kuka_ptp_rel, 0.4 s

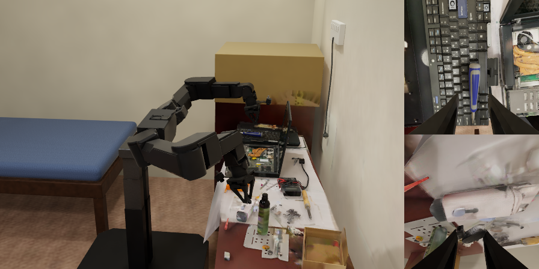R joints -112 53 102 -118 3 89 2, 494 -289 70, 30 -14 -94, 44 90 0, 32. L joints 123 -77 -114 101 95 14 -82, 523 441 130, 28 -1 -96, -15 -99 -4, 37. Torso joints 200. Base. Camera 498 -1646 807, -11 93 -34, 99 12 0

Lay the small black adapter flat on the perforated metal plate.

R: PTP_REL {A1 -19.76, A2 10.68, A3 29.31, A4 -8.75, A5 48.26, A6 -24.32, A7 -43.52}
R: GRIP(0.0)
L: GRIP(37.6)
